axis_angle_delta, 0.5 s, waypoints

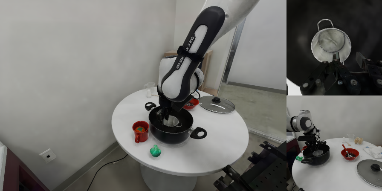R 527 132 90, 4 2 -100, -37 93 0, 40. Camera 137 403 501, 82 -33 -47, -40 -91 -7

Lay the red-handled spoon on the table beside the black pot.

position: 3.0 -6.4 5.7; rotation: 0.40 -0.44 0.80 11.1; gripper: 4.0
